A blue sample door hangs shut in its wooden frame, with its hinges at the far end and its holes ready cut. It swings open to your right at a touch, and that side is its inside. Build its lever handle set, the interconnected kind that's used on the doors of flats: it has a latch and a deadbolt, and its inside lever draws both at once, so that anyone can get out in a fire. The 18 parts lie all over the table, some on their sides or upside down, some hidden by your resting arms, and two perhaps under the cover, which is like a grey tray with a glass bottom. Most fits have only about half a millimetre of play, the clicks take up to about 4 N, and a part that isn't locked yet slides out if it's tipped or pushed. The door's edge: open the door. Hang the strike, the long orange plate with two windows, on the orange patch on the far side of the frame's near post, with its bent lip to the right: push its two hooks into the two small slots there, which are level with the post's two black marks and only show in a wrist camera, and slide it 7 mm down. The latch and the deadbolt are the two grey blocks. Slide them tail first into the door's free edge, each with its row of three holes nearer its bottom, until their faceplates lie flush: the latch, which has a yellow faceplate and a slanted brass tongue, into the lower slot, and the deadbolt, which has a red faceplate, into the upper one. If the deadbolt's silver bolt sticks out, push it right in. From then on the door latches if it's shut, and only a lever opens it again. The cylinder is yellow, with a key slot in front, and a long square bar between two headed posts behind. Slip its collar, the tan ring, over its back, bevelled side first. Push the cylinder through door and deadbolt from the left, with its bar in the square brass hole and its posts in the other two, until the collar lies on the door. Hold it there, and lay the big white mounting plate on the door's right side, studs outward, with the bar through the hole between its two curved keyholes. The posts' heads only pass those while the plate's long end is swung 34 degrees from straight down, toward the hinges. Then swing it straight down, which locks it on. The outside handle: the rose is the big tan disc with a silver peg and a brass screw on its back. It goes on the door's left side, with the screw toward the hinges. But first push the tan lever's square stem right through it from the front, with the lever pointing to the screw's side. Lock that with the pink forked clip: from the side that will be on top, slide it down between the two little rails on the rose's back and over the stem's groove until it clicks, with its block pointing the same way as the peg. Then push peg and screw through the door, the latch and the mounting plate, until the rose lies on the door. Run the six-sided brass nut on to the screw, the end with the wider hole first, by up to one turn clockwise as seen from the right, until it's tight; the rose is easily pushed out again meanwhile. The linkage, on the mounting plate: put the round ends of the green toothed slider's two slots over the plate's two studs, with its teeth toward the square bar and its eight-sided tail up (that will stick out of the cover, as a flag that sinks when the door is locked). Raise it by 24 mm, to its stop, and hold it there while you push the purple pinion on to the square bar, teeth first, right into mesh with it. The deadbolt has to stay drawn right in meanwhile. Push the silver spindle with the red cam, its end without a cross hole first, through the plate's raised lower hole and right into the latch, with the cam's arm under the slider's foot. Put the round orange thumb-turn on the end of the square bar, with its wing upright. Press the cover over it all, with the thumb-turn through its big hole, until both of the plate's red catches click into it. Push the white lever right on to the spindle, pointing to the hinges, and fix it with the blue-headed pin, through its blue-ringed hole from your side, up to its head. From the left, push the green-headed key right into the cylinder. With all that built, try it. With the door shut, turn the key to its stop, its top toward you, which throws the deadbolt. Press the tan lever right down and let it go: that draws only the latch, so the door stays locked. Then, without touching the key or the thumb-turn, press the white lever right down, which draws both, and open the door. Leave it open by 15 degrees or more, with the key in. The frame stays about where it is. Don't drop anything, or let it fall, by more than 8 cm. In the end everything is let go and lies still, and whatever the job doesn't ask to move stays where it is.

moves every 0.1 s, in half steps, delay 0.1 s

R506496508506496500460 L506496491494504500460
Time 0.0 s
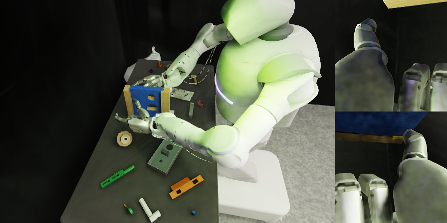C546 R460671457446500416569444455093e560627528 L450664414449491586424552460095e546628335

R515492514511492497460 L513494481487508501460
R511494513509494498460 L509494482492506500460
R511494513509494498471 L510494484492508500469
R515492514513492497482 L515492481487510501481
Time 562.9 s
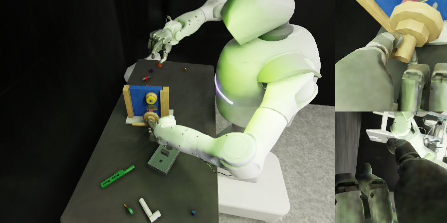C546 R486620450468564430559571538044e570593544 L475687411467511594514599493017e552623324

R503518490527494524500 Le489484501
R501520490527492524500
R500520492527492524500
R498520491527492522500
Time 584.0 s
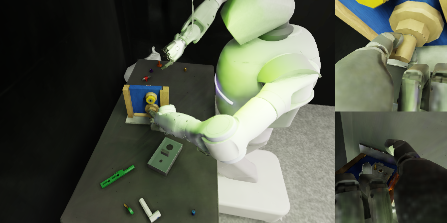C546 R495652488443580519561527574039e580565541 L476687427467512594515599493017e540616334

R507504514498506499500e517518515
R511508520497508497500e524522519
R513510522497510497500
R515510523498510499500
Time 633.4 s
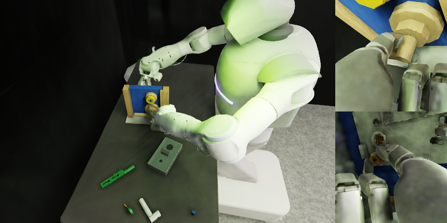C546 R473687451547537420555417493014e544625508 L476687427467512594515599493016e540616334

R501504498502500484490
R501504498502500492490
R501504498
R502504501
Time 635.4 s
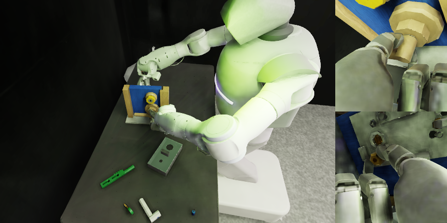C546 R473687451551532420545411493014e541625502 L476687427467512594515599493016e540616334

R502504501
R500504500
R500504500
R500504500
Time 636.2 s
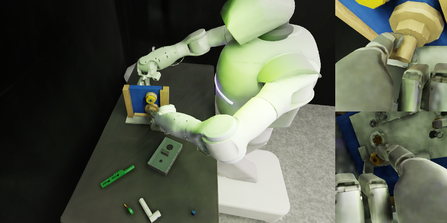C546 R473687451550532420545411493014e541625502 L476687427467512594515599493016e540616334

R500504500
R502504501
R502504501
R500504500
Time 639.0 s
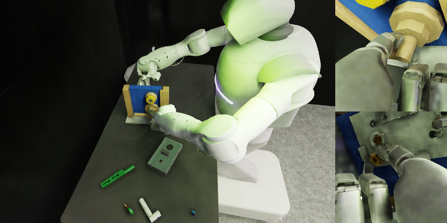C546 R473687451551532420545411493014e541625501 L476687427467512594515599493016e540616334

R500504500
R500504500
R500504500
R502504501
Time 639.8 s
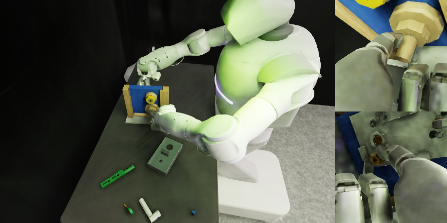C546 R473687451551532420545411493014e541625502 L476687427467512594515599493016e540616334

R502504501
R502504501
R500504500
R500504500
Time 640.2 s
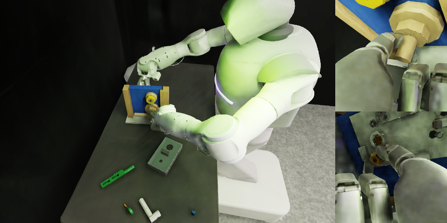C546 R473687451550532420545411493014e541625502 L476687427467512594515599493016e540616334

R500504500
R502504501
R502504501
R500504500
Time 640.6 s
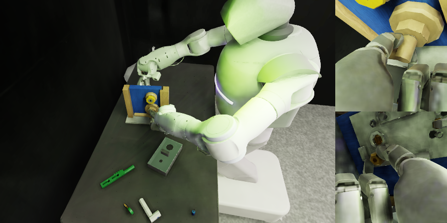C546 R473687451550532420545411493014e541625502 L476687427467512594515599493016e540616334

R500504500
R500504500
R502504501
R502504501
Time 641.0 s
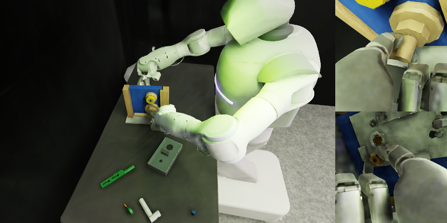C546 R473687451551532420545411493014e541625501 L476687427467512594515599493016e540616334

R500504500
R500504500
R500504500
R502504501
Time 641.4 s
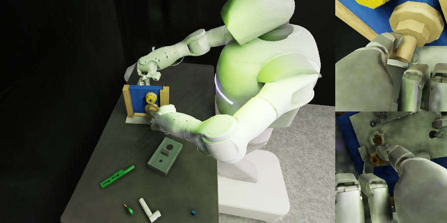C546 R473687451551532420545411493014e541625501 L476687427467512594515599493016e540616334

R502504501
R500504500
R500504500
R500504500
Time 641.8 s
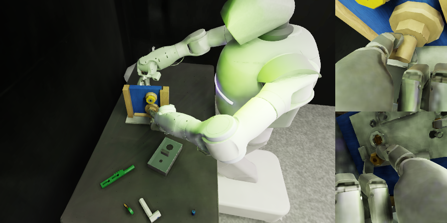C546 R473687451551532420545411493014e541625502 L476687427467512594515599493016e540616334

R502504501
R502504501
R500504500
R500504500
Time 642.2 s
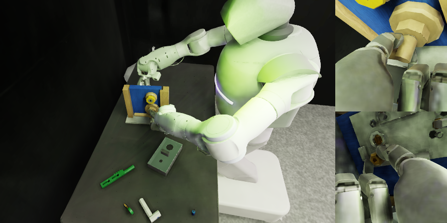C546 R473687450550532420545411493014e541625502 L476687427467512594515599493016e540616334

R500504500
R502504501
R502504501
R500504500
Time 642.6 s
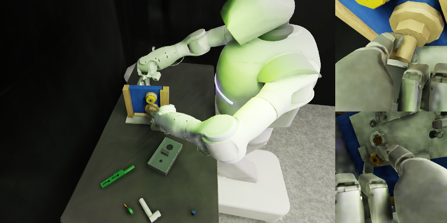C546 R473687451550532420545411493014e541625502 L476687427467512594515599493016e540616334

R500504500
R500504500
R502504501
R502504501502500501525
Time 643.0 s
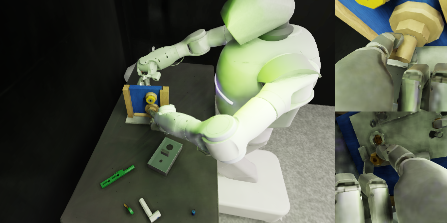C546 R473687450551532420545411493014e541625501 L476687427467512594515599493016e540616334

R500504500500500500525
R500504500500500500519
hold
hold
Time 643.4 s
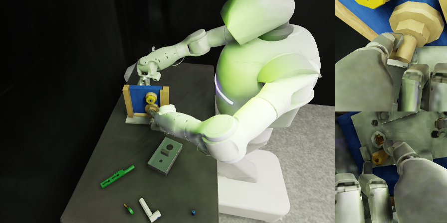C546 R473688450551532420545411493034e541625501 L476687427467512594515599493016e540616334

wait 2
R500500500501500504500
R499498502501500511500
R499498504501500519500
R499498504502498523500
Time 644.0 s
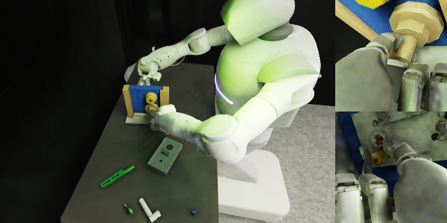C546 R473688450549536420551414493034e543625505 L476687427467512594515599493016e540616334

R498498506502498525500
R498496506501498527500
R501498504501500529500
R499500502501500529500
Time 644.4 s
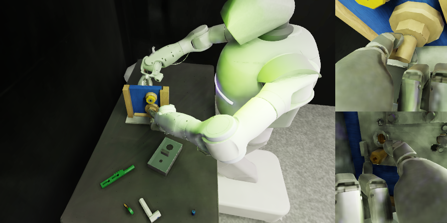C546 R473687451542545421567426493034e546624513 L476687427467512594515599493016e540616334

R499502504501500527500
R499500502501500527500
R501500502502500530500
R501500502502500530500
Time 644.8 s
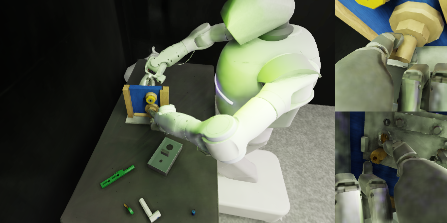C546 R472687451531554422581442492034e551624520 L476687427467512594515599493016e540616334

R499500502501500527500
R499500502501500527500
R500500500501500527500
R500500500501500527500
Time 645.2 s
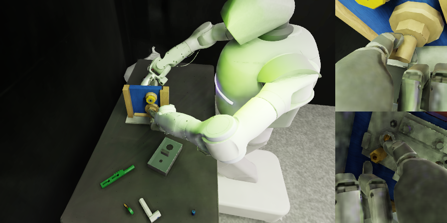C546 R472687451520560423591459492034e554624524 L476687427467512594515599493016e540616334

R502500501501500529500
R502500501501500529500
R500500500502500525500
R500500500502500525500
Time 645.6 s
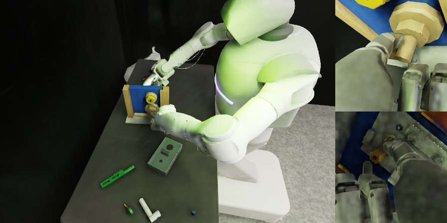C546 R472687451505564423598481491034e558626526 L476687427467512594515599493016e540616334

R500500500501500521500
R502500501500500515500
R500500500500500506500
hold
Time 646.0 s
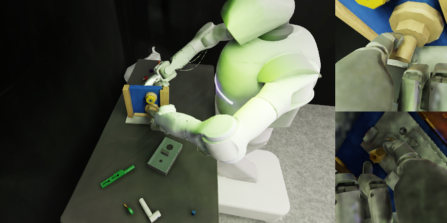C546 R472687451497564424599495491034e559627527 L476687427467512594515599493016e540616334

hold
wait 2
R500500500499500498500
R501500498499500496500
R501500498500502494500
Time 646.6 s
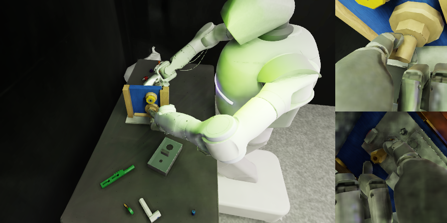C546 R473687451497564423599494491034e559627527 L476687427467512594515599493016e540616334

R501502498500502494500
R500500500499500496465
R500500500498500499465
R500500500500500500488
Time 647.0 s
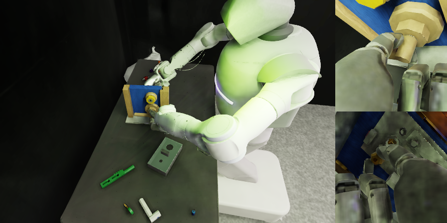C546 R473688451499564423599490491014e559627527 L476687427467512594515599493016e540616334

R500500500500500500488
R500498500500500500488
R501500498500500494490
R501500498499500487490
R501500498498500483490
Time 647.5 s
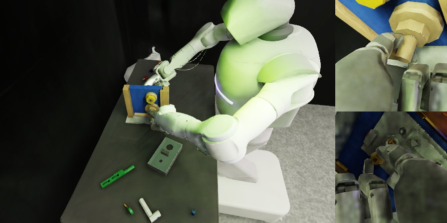C546 R473688451501564423599487490014e558626527 L476687427467512594515599493016e540616334

R501500498499500481490
R501500498499500479490
R501500498497500479490
R501500498497500479490
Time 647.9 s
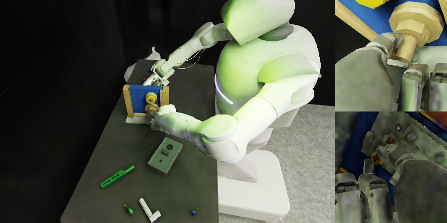C546 R473688451510562422596473490014e557626526 L476687427467512594515599493016e540616334

R501500498500500477490
R501500498500500477490
R501500498499500479490
R501500498499500479490
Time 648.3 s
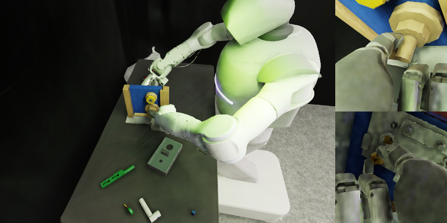C546 R473688451520559422590457491014e554625524 L476687427467512594515599493016e540616334

R501500498497500479490
R501500498497500479490
R501500498499500479490
R501500498499500479490
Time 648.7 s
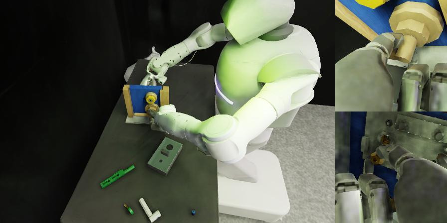C546 R473688451529554421582443491014e552625521 L476687427467512594515599493016e540616334

R501500498499500479490
R501502498499500479490
R501502496499500479490
R501502496500500477490
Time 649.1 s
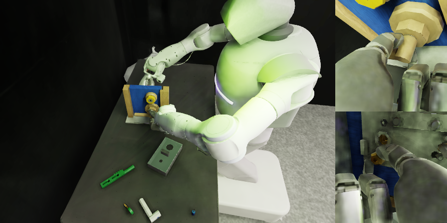C546 R473688451537548421572431492014e549624517 L476687427467512594515599493016e540616334

R501502498500500477490
R501502498499500479490
R501502496499500479490
R501502496499500479490
